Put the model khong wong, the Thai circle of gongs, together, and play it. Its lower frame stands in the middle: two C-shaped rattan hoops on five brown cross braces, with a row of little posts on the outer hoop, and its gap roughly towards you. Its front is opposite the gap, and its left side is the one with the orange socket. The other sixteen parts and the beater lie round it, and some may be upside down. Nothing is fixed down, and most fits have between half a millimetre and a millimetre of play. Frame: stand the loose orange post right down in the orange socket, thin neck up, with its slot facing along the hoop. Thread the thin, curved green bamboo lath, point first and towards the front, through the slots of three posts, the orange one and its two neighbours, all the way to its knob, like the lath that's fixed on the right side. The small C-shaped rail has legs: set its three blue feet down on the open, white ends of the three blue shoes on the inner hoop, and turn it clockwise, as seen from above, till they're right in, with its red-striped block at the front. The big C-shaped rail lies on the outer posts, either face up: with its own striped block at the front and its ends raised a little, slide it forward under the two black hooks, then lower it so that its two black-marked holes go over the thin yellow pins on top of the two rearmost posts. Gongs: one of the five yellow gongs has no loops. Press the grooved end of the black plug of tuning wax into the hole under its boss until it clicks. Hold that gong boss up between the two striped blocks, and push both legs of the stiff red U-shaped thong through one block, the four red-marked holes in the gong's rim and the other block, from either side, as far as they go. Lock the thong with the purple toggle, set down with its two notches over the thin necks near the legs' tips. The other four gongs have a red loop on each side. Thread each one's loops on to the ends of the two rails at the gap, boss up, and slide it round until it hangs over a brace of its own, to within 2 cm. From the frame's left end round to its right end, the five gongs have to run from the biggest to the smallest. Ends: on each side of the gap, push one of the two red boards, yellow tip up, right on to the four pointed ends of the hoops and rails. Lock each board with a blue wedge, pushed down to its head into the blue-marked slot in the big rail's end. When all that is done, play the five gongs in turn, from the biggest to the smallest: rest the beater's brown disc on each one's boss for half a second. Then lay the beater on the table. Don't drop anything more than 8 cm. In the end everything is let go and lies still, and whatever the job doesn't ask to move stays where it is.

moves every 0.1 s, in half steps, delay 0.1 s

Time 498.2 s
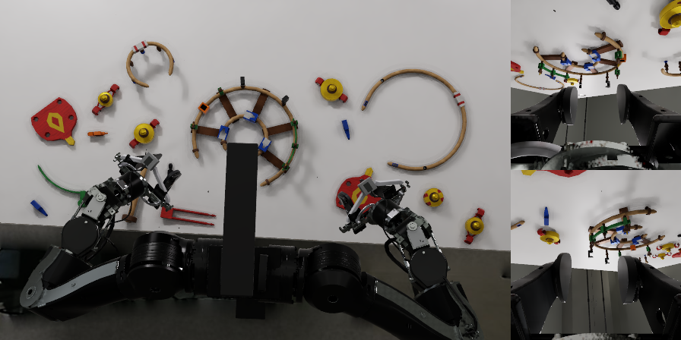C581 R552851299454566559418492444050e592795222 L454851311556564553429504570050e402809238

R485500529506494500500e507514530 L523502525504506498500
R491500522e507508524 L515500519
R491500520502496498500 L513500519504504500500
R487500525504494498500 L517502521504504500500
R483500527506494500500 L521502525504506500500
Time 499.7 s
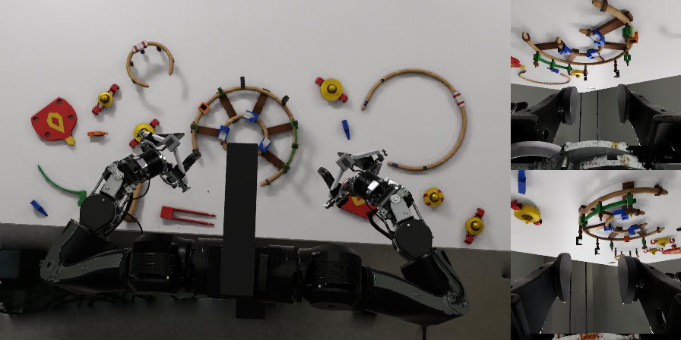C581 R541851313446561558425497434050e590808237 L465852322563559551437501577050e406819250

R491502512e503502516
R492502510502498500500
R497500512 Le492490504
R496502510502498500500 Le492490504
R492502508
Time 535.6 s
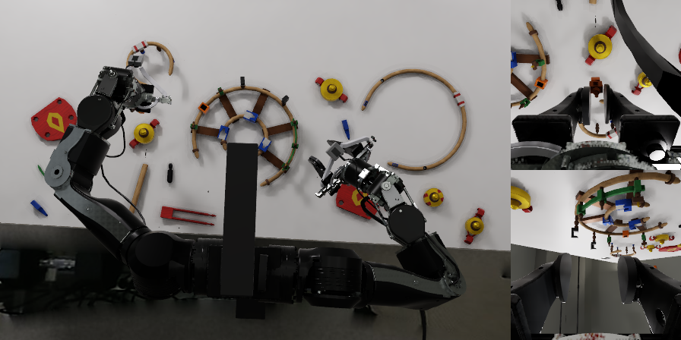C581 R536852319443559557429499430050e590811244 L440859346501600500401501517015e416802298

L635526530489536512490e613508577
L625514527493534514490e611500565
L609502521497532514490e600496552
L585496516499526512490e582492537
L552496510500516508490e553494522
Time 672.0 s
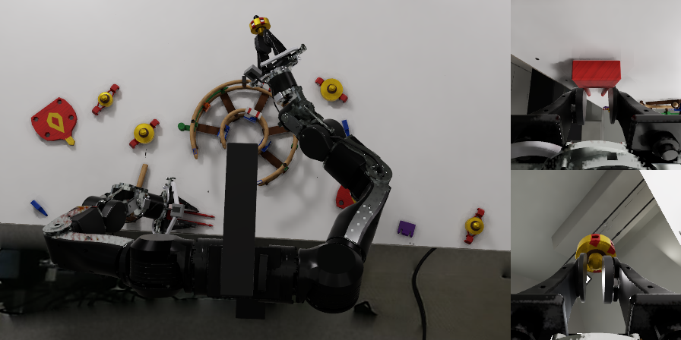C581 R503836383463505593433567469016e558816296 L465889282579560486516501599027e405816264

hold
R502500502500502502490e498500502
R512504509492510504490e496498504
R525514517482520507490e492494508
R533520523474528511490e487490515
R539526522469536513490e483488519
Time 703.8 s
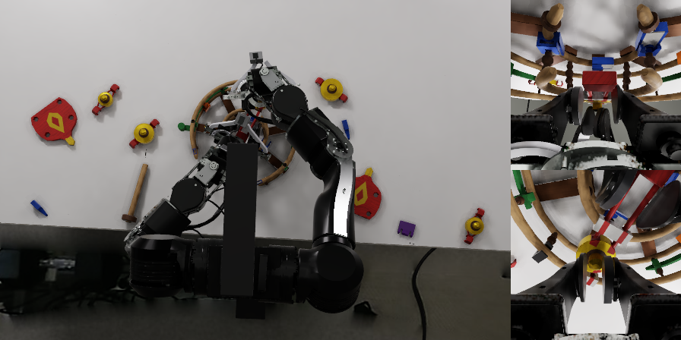C581 R503871353501599517400501494016e538808307 L498874341536561571410502544034e442841265

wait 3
L496500494
L494500490
L494500488
L492504488
L492502488
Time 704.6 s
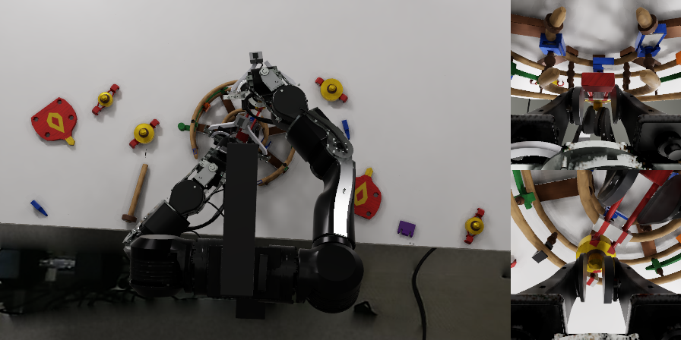C581 R503871353501599517400501494016e538808307 L497874339536561571410502544034e442841264

L494502490
L494502490
L494502492
L494502492
L494502494
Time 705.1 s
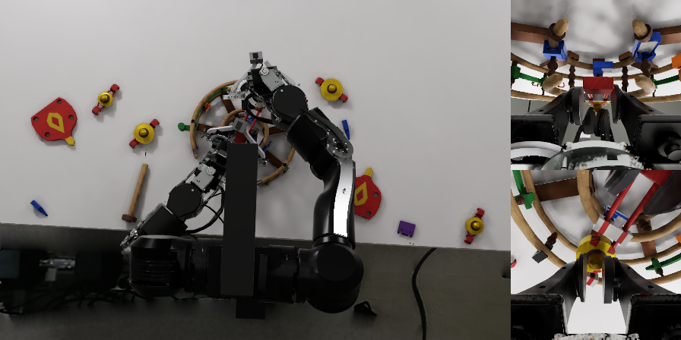C581 R503871353501599517400501494016e538808307 L496875337537561570410502544034e440841263

L494500494
L494500494
L494500494
L494500494
L494500494
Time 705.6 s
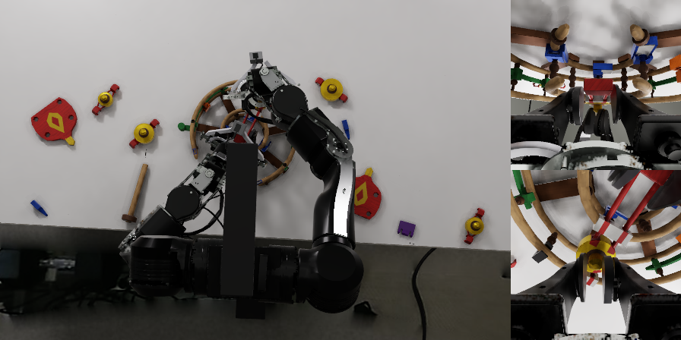C581 R503871353501599517400501494016e538808307 L496875336537561570411502545034e440841262

L494500496
L494500496
L494500496
L494500496
L494500496
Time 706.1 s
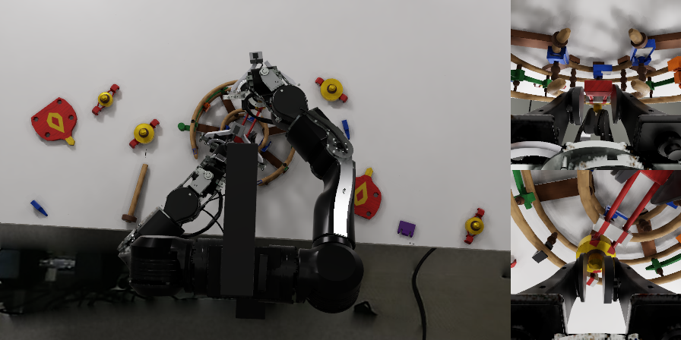C581 R503871353501599517400501494016e538808307 L495875335537561570411502545034e439841261

L494500498
L496500500
L496500500502498500466
L496498500502498500466
L498500500500498500473
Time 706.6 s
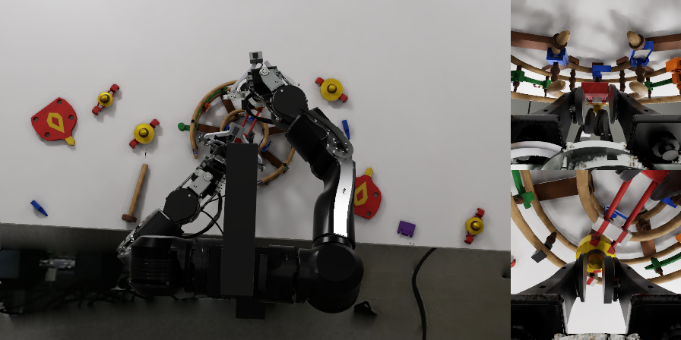C581 R503871353500599517400501495016e538808307 L495875335536561571410502544028e439841260

L498500500500500500473
L498498502502500500473
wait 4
L502498506500500502490
L504498510
L506500512498500502490
L507498514
L507498514498498500490
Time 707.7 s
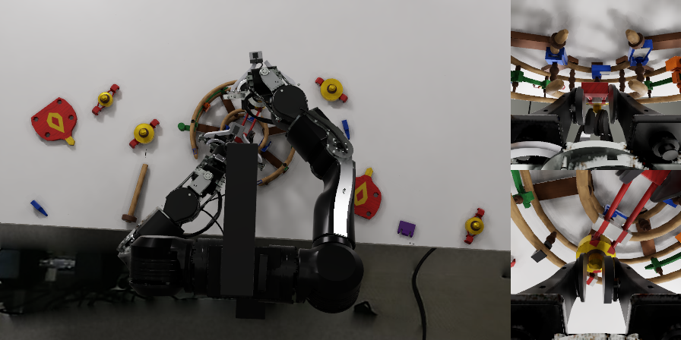C581 R503871353500599517400501495016e538808307 L495875336536561570410501545028e439841261

L506498512
L506498512
L506500512
L506500512498500500490
L506498510
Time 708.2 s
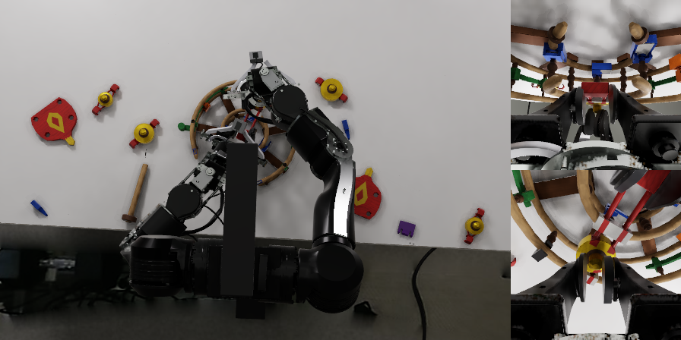C581 R503871354501598518400502494016e538808307 L496875338536562570410502544028e440841263

R500502496 L504498510
L504498508
L506498508
L506498508498498502490
L506498508
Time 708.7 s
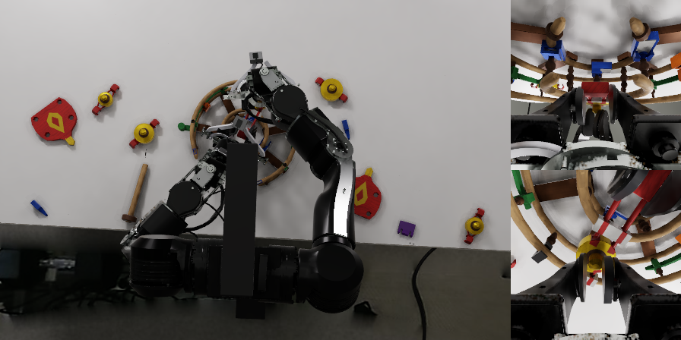C581 R503871353500599517400501494016e538808307 L496875339536563569410502544028e441841264

L506498510
L506498508
L506498508
L506498508
L506498508
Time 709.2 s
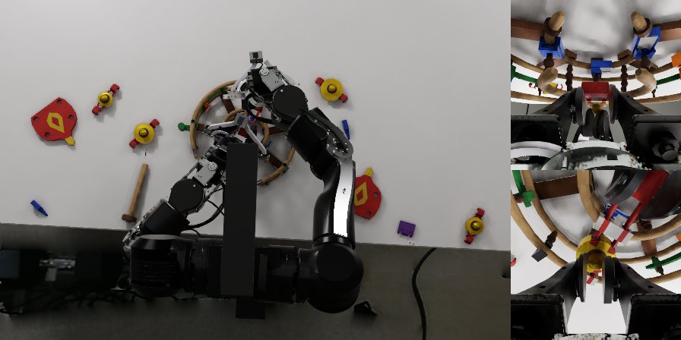C581 R503871354501598518400502494016e538808307 L497875340535564569410502544028e442841266

L506498508
L506498506
L506498506
L504498504
L504498504
L504498504
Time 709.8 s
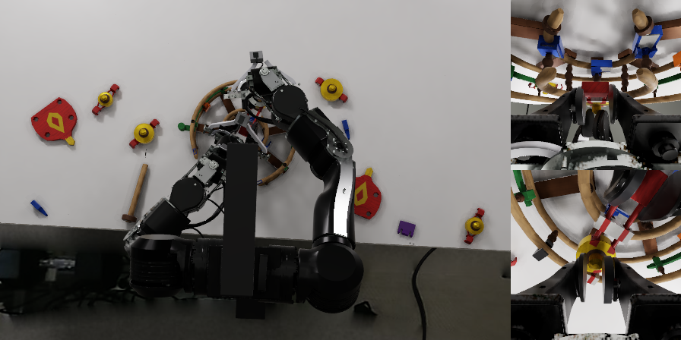C581 R503871354501598518400502495016e538808307 L497875340535564569410502544028e442841266

L504498502
L504498502
hold
hold
R502498506
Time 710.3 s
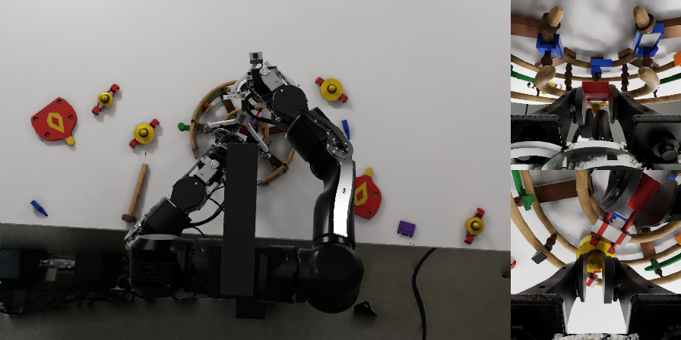C581 R503871353500599516400501495016e538808307 L497875341534564569410501543028e443841267

R502498506
R500500504
hold
L500500498498502500514
L500500498498502500506
hold
L500504496
L500504496
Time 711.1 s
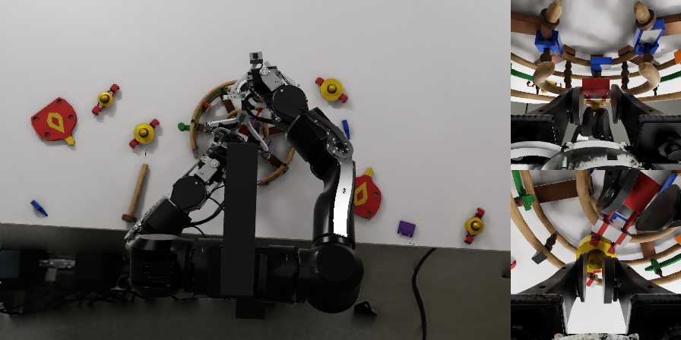C581 R503871353500599516400501495016e538808307 L498874341535563569410502543034e443841267

L500504496
hold
L498490496
L496478496500498500500
L494470498
L494468498504498502500
L492476500
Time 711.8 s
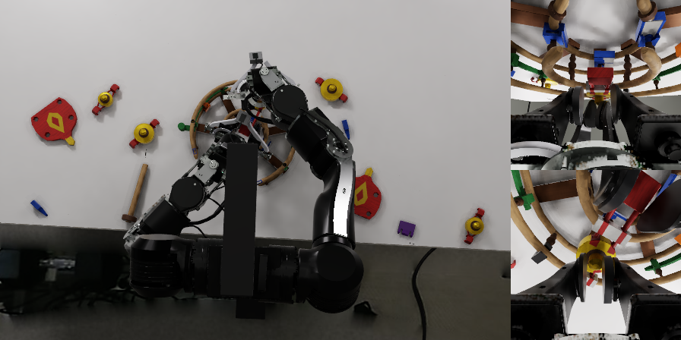C581 R503871353500599516400501495016e538808307 L498869340535563569410502544034e442841267

L492490500
L494500500
L494502500
L496500502
L496500502
hold
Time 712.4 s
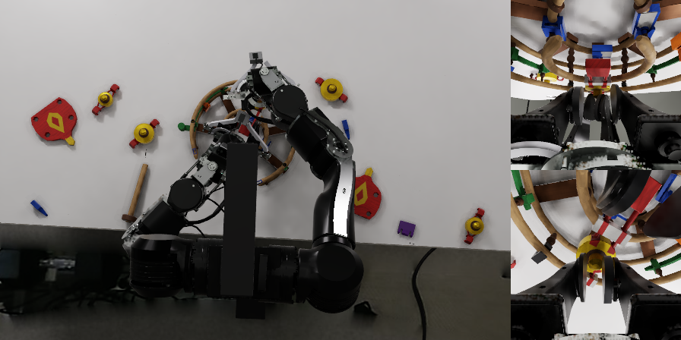C581 R503871353500599516400501495016e538808307 L497868340534563570410501544034e441841267

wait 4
L496500492
L491502484
L491504480
L491506480
L493504484
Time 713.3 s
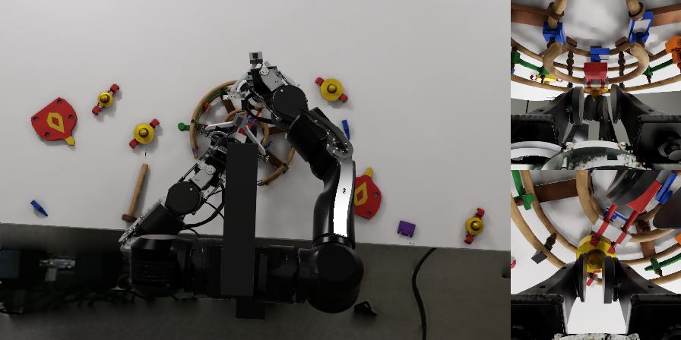C581 R503871353500599516400501495016e538808307 L496868337534563570410500543034e440841265

L493502486
L496500488
L496502490
L496502490
L496502490
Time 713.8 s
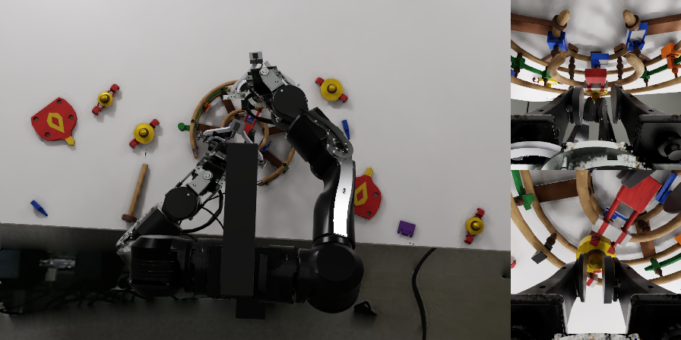C581 R503871353500599516400501495016e538808307 L494869335534563569410500543034e438841262

L496500490
L496500492
L498500494
L498500494
L498500494
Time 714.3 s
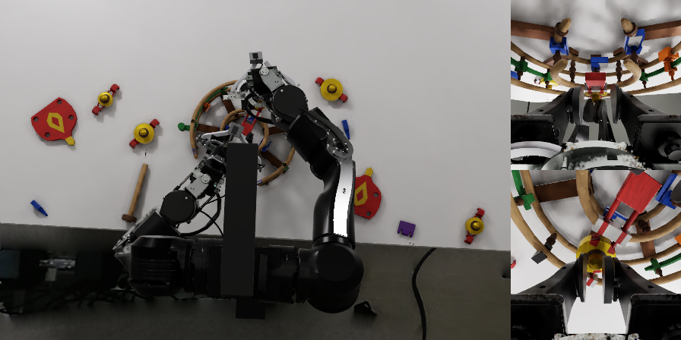C581 R503871353500599516400501495016e538808307 L493869333534563569410500543034e437840261

L498500494
L498500496
L498500496
L498500496
L498500494
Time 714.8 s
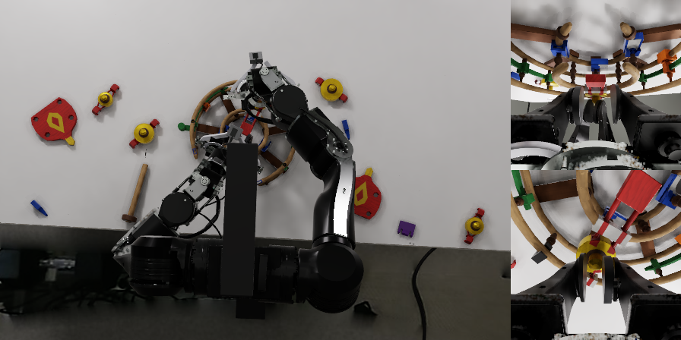C581 R503871353500599516400501495016e538808307 L493869332534564569410500543034e436840260

L498498494
L498498496
L498500496
L498500496
L498500496
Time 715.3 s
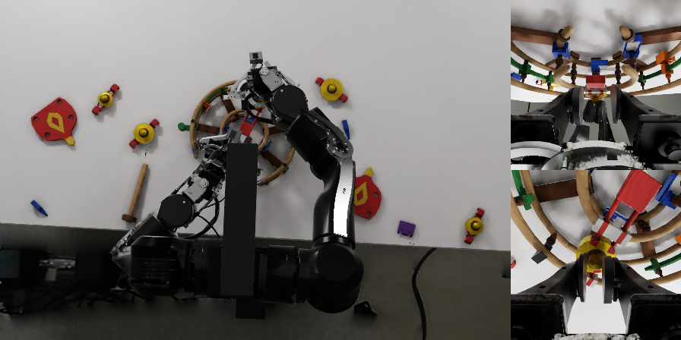C581 R503871353500599516400501495016e538808307 L492869331534564569410500543034e435840259

hold
hold
L500498500500498498466
L500498500500498498466
L500500500500500498480
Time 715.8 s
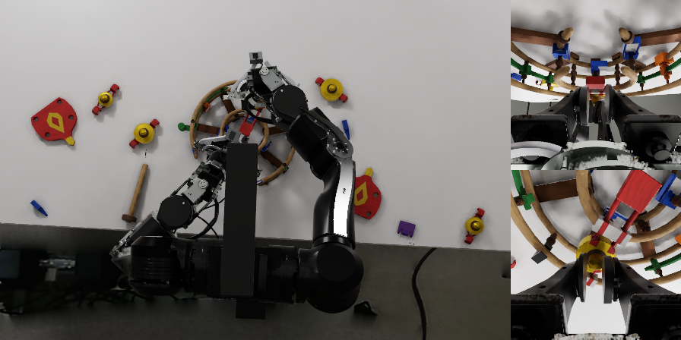C581 R503871353500599516400501495016e538808307 L492869330534563570410501543000e435840258

hold
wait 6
L502502500
L502506500
L502508500
L502512498
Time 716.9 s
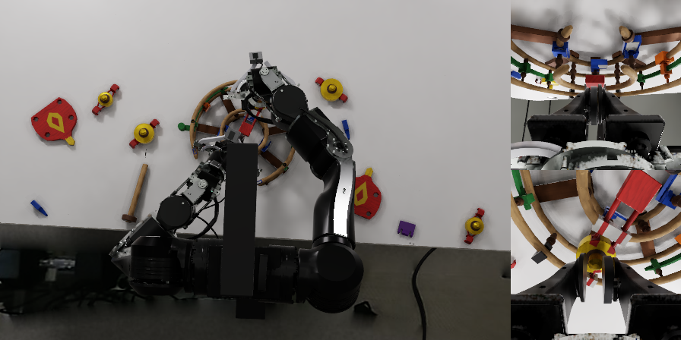C581 R503871353500599516400501495016e538808307 L492870331534563570410501543000e435840258

L504510498
L504510496
L504508498
L504508498
L506506498
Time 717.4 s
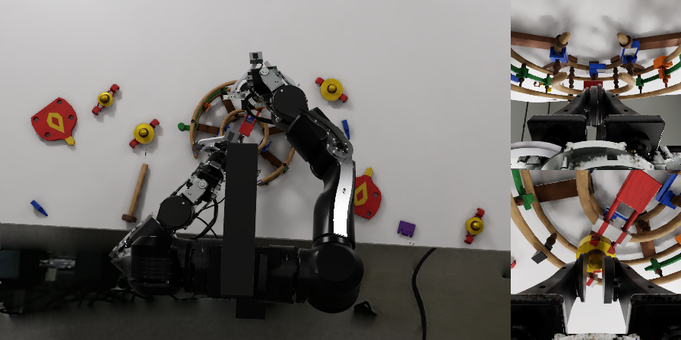C581 R503871353500599516400501495016e538808307 L491871331533563570409501542000e435840258

L506506498
L506506498
L506508498
L506508498
L506508496
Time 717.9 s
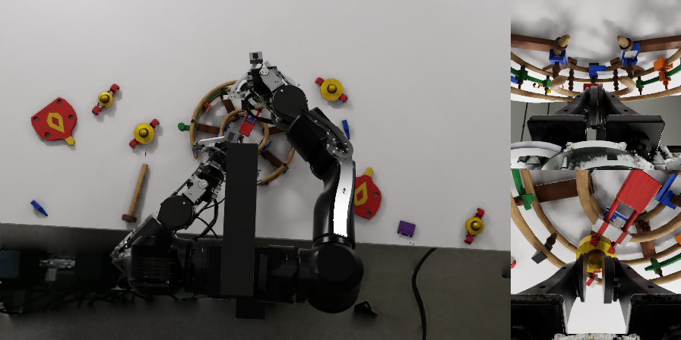C581 R503871353500599516400501495016e538808307 L491873331533563570409501542000e436840257

L506506496
L506506496
L508506498
L508506498
L508502496
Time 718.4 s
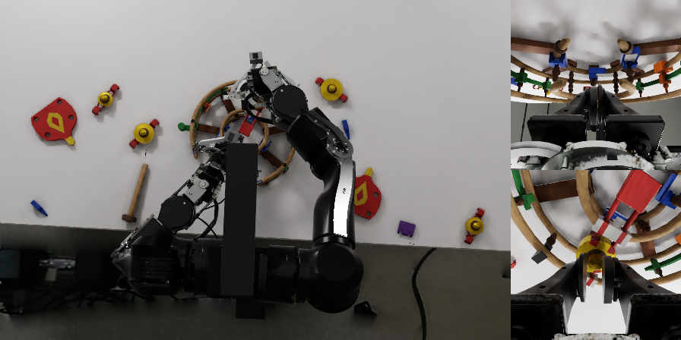C581 R503871353500599516400501495016e538808307 L491874331533563570409501542000e436840257

L506502496
L506502498
L506500498
L504500498
hold
hold
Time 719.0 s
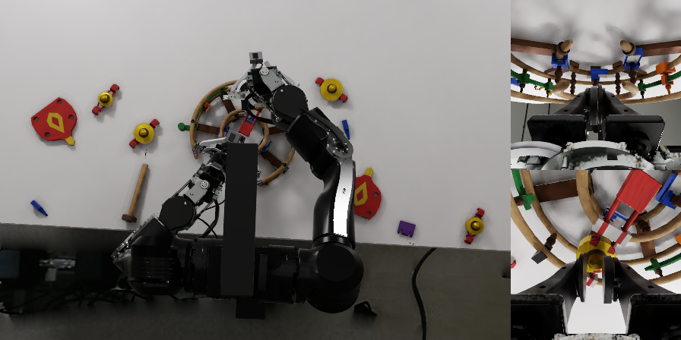C581 R503871353500599516400501495016e538808307 L492874330534563570410501543000e436841257

L504500506
L506500512498502500500
L507500516
L505498516
L505500514
L504500512
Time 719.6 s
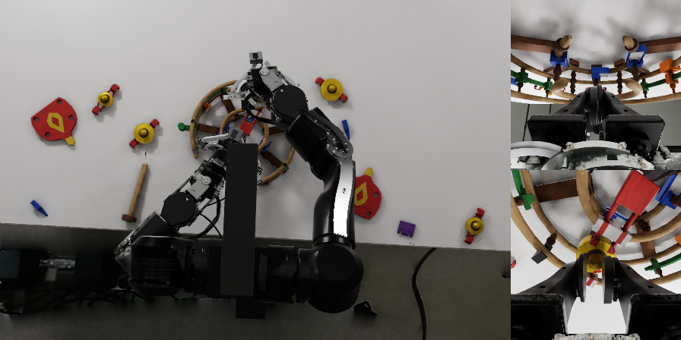C581 R503871353500599516400501495016e538808307 L494874333534563569410501543000e438841260

L504500510
L504500510
L504500510
L502500508
L502500506
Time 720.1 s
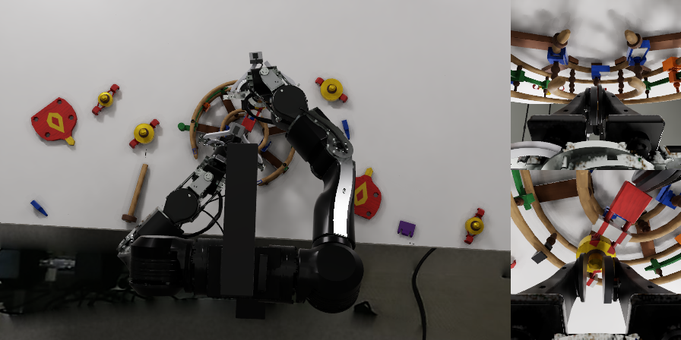C581 R503871353500599516400501495016e538808307 L494874335534563569410501543000e439841261

L502500506
L502500506
L502500508
L502500506
L502500506
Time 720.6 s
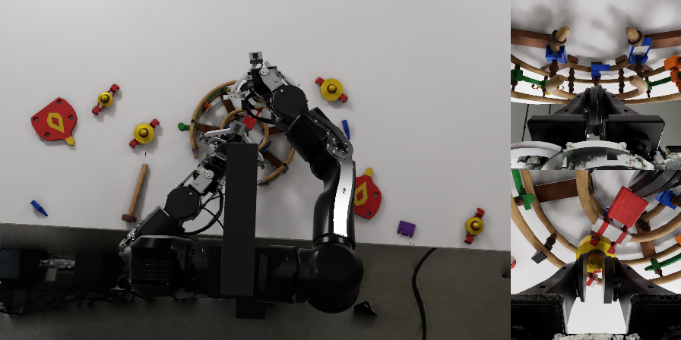C581 R503871353500599516400501495016e538808307 L495874336534563569410501543000e439841262

L502500506
L502500506
L502500506
L502500506
L502500506
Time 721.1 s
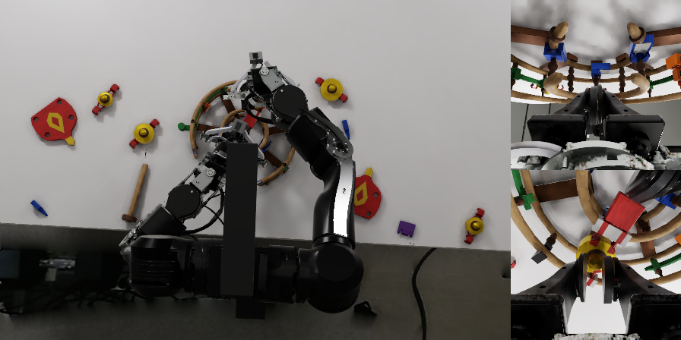C581 R503871353500599516400501495016e538808307 L495874337534563569410501543000e440841263

L502500506
L502500506
L502498506
L502496504
L502496504
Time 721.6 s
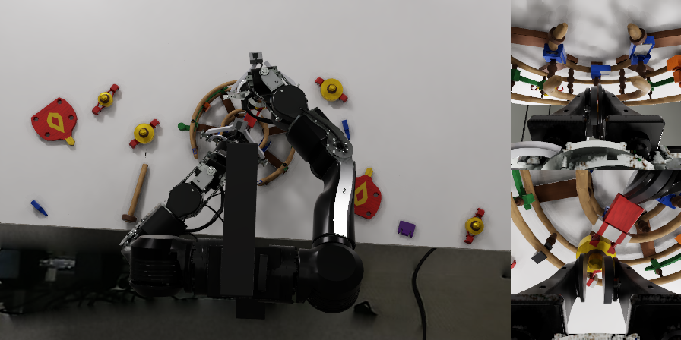C581 R503871353500599516400501495016e538808307 L496875337534564569410501543000e440841263

L500496504
L502496504
L502496504
L502496504
L500496504
L500496504
L500496504
L500498502
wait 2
R500500500500500502516 L498488498
R500500500500500500516 L494478492
R500500500500500500510 L490472488
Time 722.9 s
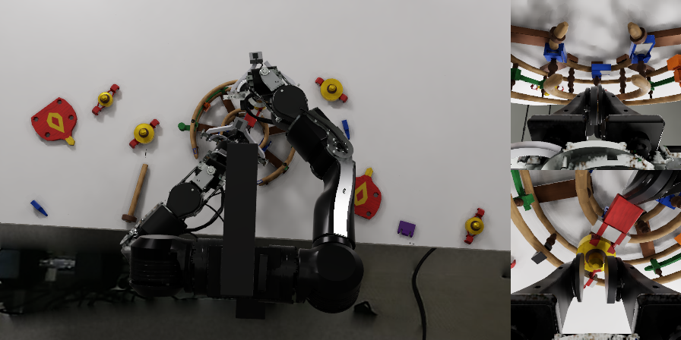C581 R503871353500599517400501494030e538808307 L496873337535563569410502544000e440841264

L483476483
L477488483496496504500
R500488500 L479488485496496504500
R500478498 L483486485496498504500
R500470500 L483482487
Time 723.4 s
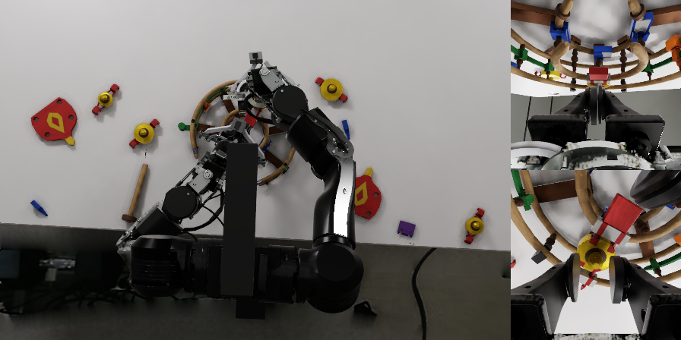C581 R502870352500599516400501494031e539808307 L496865335536561570410502544000e438841263

R502468504 L483482487496496502500
R502466504 L484482489496496502500
R504474502 L486488491494498502500
R502480502 L488500493494498504500
R504484502 L488506495
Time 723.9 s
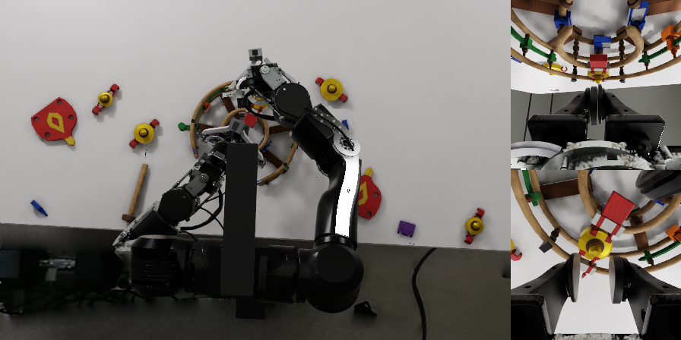C581 R503864352500599517400501494031e541806308 L495859334536561570410502544000e437840263

R502484502 L490508492
R502484502 L492510492
R502486500 L490510492
R502488500 L490510492
R502490500 L492508494
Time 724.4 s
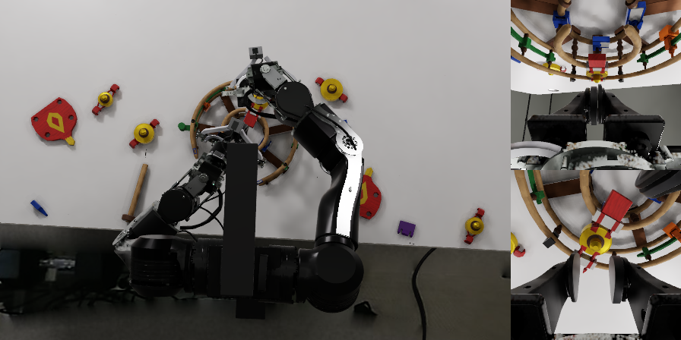C581 R503861352500599517400501494031e542804308 L494860334535562570410501543000e437840264

R502490502 L496506496
R502490502 L498504496
R502492502 L498504498
R502492500
R502492500
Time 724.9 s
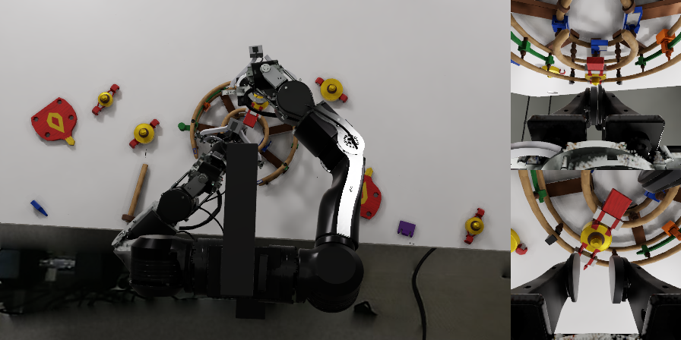C581 R503859352500599517400501494031e542803309 L494860334534563570410501543000e436840263

R502492500
R502494502
R502494502
R502494500
R502492500
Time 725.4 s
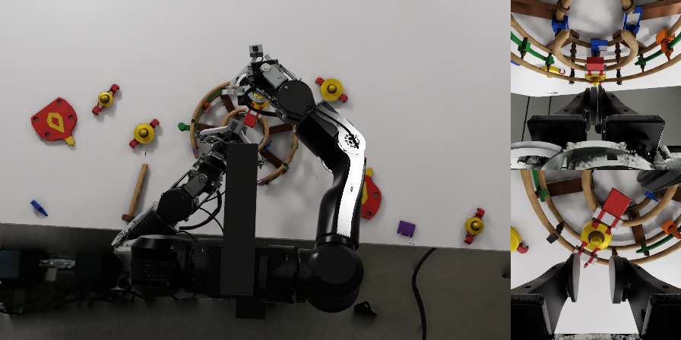C581 R503858352500599517400501494031e543803309 L494860334534563570410501543000e436840263

R502492500
R502494500
R500494500
R500494500e502488506
R502496500
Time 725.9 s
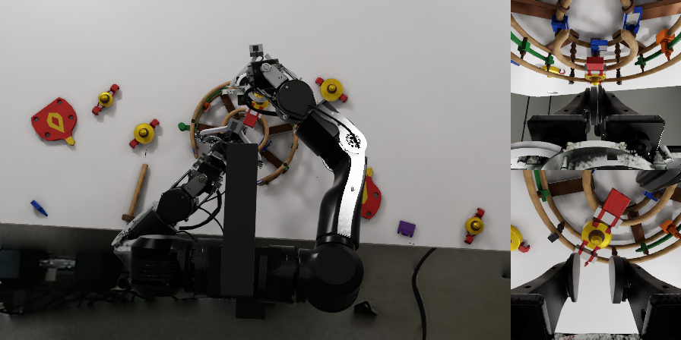C581 R503857352500599516400501494031e543802309 L493860334534563570410501543000e436840263

R504496504
R502498504
hold
hold
hold
R500486500500500500528
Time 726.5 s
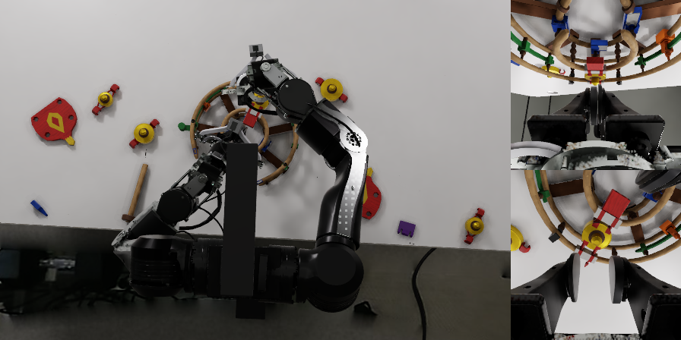C581 R503856352500599516400501494031e544801310 L493860334534563570410501543000e436840263

R500474500500500500528
R500468502500500500517
R500466502
R502468500
R502480502
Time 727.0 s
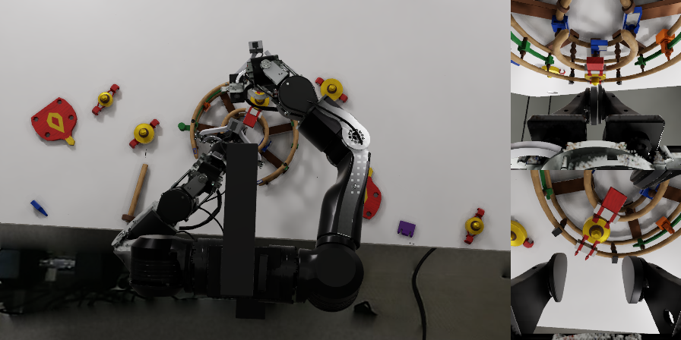C581 R503850352500599516400501494059e544798311 L493860334534563570410501543000e436840263

R502492502
hold
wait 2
R504504496498502502500e504506498
R511518488496506508500e517520487
R525538477495510514500e539542472
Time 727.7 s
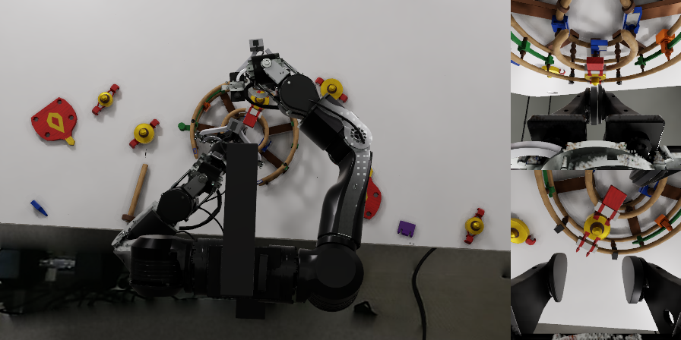C581 R503849352498599516400499495059e548800309 L493860334534563570410501543000e436840263

R544560462491516520500e556564454
R564572449491524524500e571580431
R586576440493530522500e582584410
R609576433495536518500e589578390
R631570426499540512500e591564374
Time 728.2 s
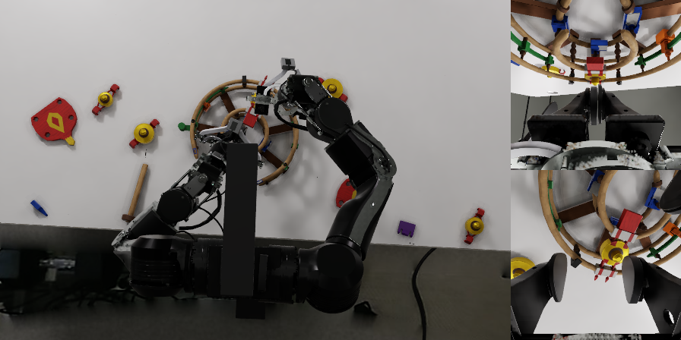C581 R517862342482597515403480514059e562812294 L493860334534563570410501543000e436840263

R649560420502540504500e590548360
R659546413506538494500e584526358
R660526411507532486500e576504363
R651508416509526480500e567486375
R633494424509520476500e556474394
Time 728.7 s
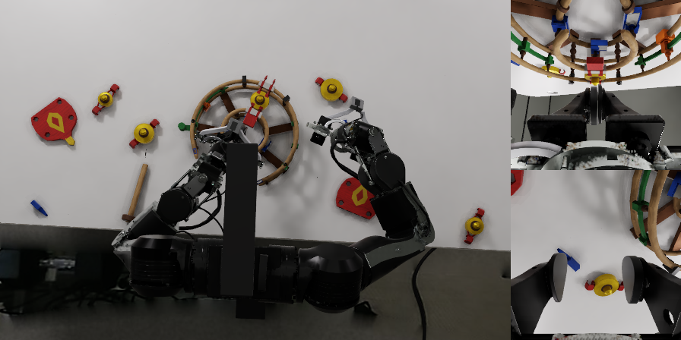C581 R552868326491596528410480540059e580819266 L493860334534563570410501543000e436840263

R607488435507512476500e542470414
R580486451505508480500e531472437
R549490468501504488500e518480461
R523498483500502494500e509490482
R508500494
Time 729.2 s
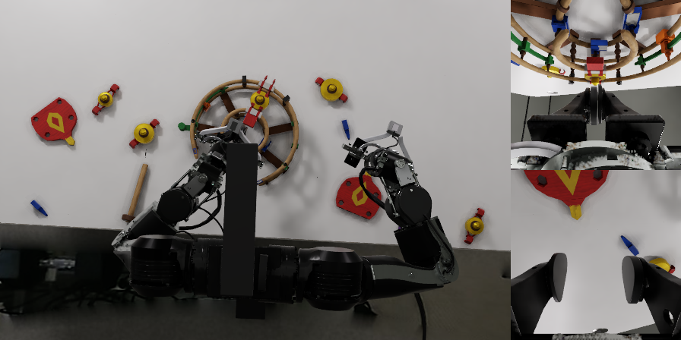C581 R569865317505595532411490545059e588814252 L493860334534563570410501543000e436840263

hold
hold
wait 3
R504504500e500502496
R510512502506498496500e496506490
R516522501512498494500e491512478
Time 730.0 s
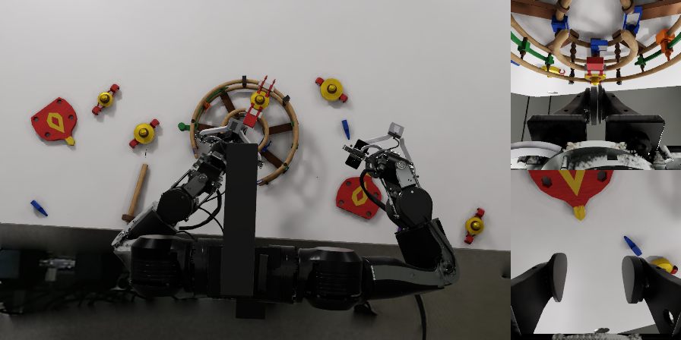C581 R570865317507594534411490544059e587814250 L493860334534563570410501543000e436840263

R524534495514498491500e487518465
R527546485514498491500e480522455
R531554477516498491500e476522443
R534558463518498489500e471520431
R536560448518498489500e469516421
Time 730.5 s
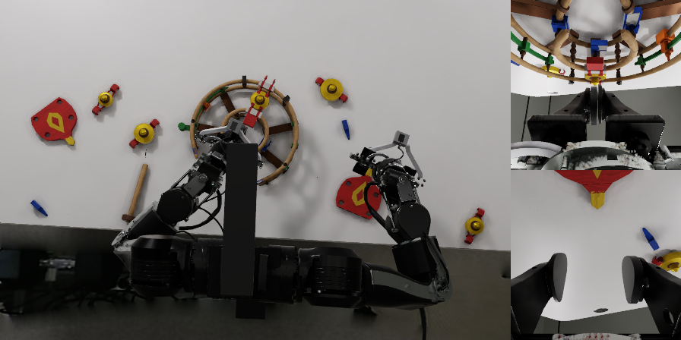C581 R577873317514584552408492539059e583817239 L493860334534563570410501543000e436840263

R537560430518498489500e464510413
R538554414516498489500e462502410
R536550398512498490500e462492408
R531542389512498490500e460482410
R527532383510498492500e460476412
